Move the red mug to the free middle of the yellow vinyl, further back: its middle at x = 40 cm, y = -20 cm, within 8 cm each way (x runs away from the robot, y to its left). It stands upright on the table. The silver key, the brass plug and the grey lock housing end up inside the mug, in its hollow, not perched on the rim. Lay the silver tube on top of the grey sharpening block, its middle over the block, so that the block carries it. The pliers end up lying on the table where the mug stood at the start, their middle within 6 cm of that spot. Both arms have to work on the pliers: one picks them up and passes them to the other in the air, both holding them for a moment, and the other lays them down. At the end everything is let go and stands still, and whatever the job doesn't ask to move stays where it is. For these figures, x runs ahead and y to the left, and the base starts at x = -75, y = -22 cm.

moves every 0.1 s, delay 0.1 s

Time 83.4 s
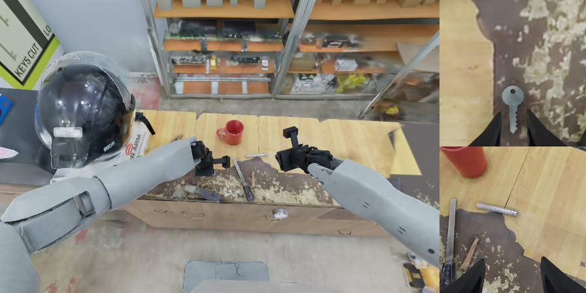C561 R561681342480582554594501533051e641619233 L491721339522597502500502400023e413620267 E500562

L501505499
L501504499
L501503499
L500502500501500500477
L500501499500500500477
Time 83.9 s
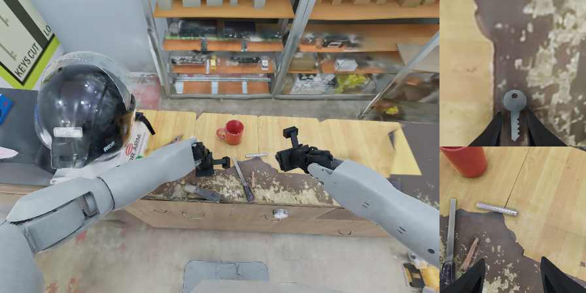C561 R561681342480582554594501533051e641619233 L492723340522597503500503400017e415621267 E500562

L500500498499500500489
L500500498499500500494
L500500498499500501494
L499500498500500501494
L500500498
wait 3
L500486500
L500471501
L508457513
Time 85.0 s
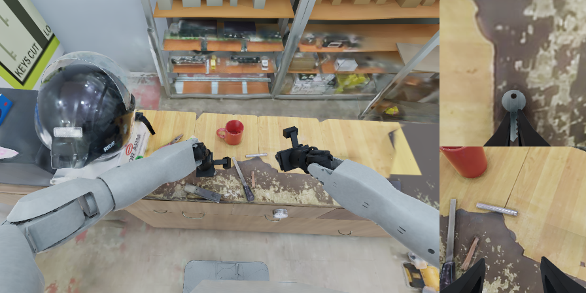C561 R561681342480582554594501533051e641619233 L493722338521598502500503400007e415621268 E500562

L508450529501500501494
L515450546502499503494
L522452552502500503494
L529456552502501503494
L531458548501501502494
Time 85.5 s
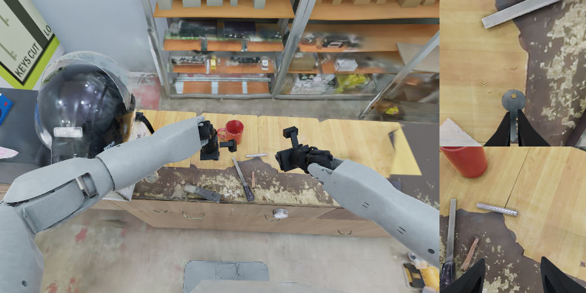C561 R561681342480582554594501533051e641619233 L499702353516599501500501400007e419613279 E500562

L526466543501500502494
L521473540501500502494
L518478536500500503494
L519484534500500503494
L521487534e539493518
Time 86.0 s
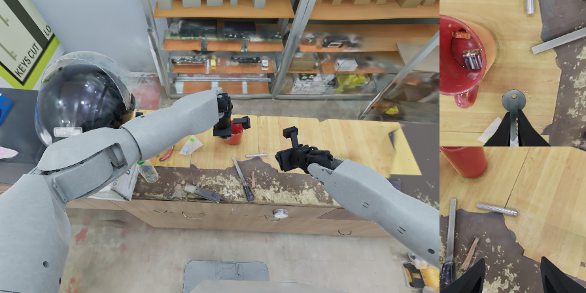C561 R561681342480582554594501533051e641619233 L507693368511599500500500400007e432608291 E500562

L520489530501500502494e537494514
L517491523
L511493514
L508493513
L506495513500501501494
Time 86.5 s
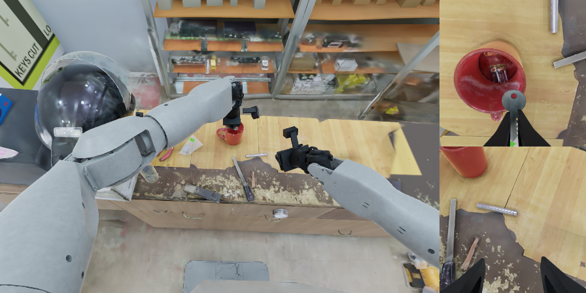C561 R561681342480582554594501533051e641619233 L515691377509600500500500400007e446606296 E500562

L504495514
L504494514
L509492511
L510493510
L507494510500500500494
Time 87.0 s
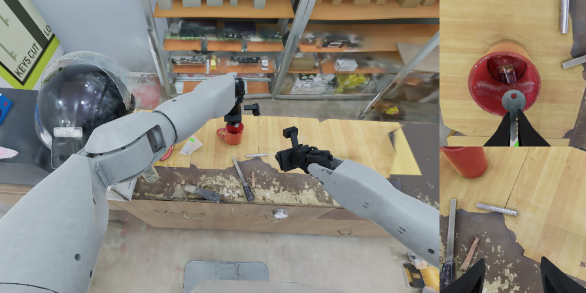C561 R561681342480582554594501533051e641619233 L515691382507600499499499400007e452604298 E500562

L505494511
L504493508
L504493505
L502494503
L501495503
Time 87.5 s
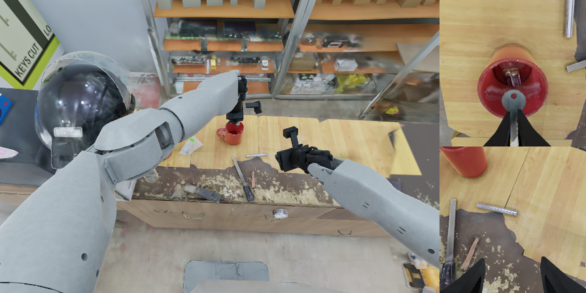C561 R561681342480582554594501533051e641619233 L517691384506600499500499400007e457603299 E500562

L501495503
L501495503
L501495503
L501496503
L501498501
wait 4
L503512498500500501494
L507524497501499501494
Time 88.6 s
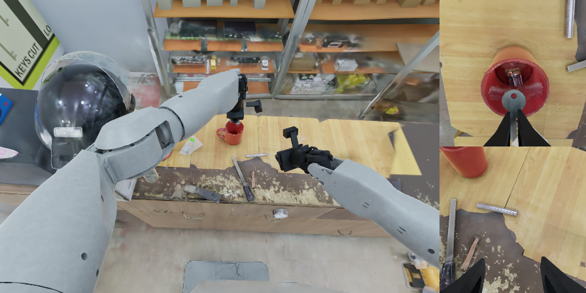C561 R561681342480582554594501533051e641619233 L517690385506600499500499400007e458603299 E500562

L508534497
Re505493506 L507540494
Re505491507 L503528495
R502498502 L502518498
R502496504 L503514500
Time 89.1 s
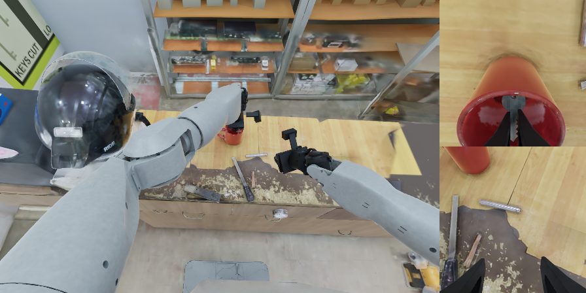C561 R561682341480582553594502534051e642617234 L519705383505600499500499400007e470607296 E500562

L498514503
R499501498 L502513500
Re504493506 L504507500500500500514
Re504493505 L505502499500500500507
R502498502 L502499500500500500505
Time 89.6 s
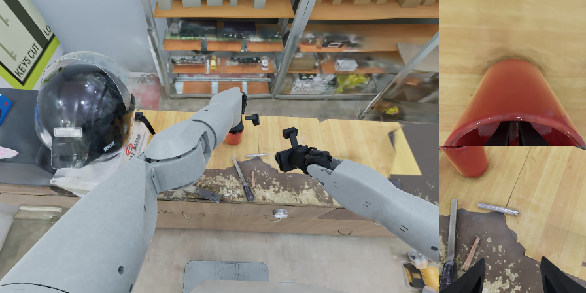C561 R560682342480582553594501533051e643617235 L518711384504600500500500400011e480606295 E500562

R502497503
hold
R499501498
L499491500
L499482500
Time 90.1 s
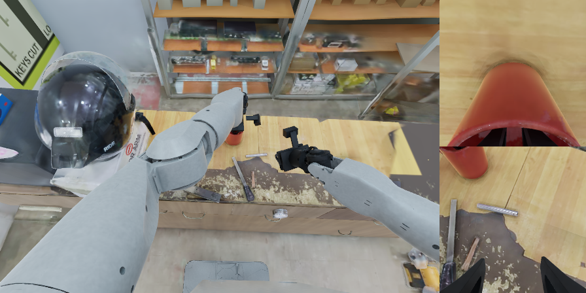C561 R561681342480582554594501533051e644615236 L520710383504600500500500400014e478606295 E500562

R498501502500495499500 L499476500
R496503505499489498500 L493477503
R495504509498484497500 L494471504
R497503514499483496500 L496465503
R498502515499483497500e504481528 L495460500502499498507
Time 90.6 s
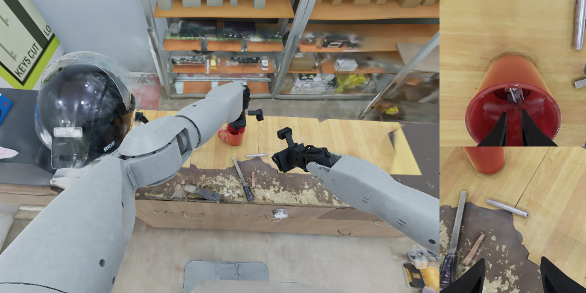C561 R557684344472584547586500552051e644613241 L521698382506600499500499400014e463606297 E500562

R497502514499484497500e503481528 L489459500503497496507
R499500513500488497500 L484470499502497497505
R500498517500487497500 L476476496503493493520
R495501514499483497500 L475476492505489489519
R494505511498481497500 L472476485506488485523e437521466
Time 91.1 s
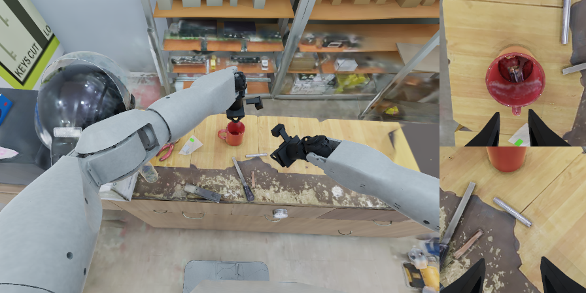C561 R556686347465586537571498571051e645607251 L517683383514599505506504400031e446604297 E500562

R494502515500482497500 L463479483506487486514e438524459
R491500516500482498500 L465485482505488488508e447521460
R492502515499481497500 L471490482504490490500
R492502514499481497500 L484496489502495495500
R492501514500481497500 L496502491
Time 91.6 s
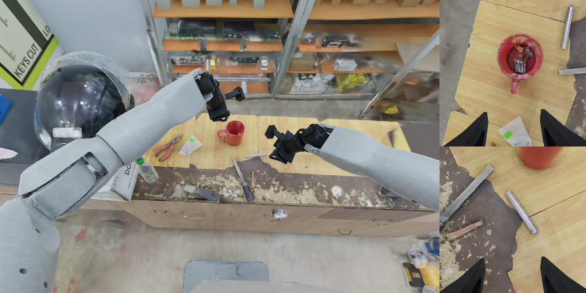C561 R554691351460589521543498590051e641601263 L504673378532593519526511404049e423612283 E500562

R492501513500481498500 L504499497
R492503512499481497500 L504496500
R490513516499483497488 L503497501
R485522520499484498488 L502498500
R484522518499488498493 L501498500
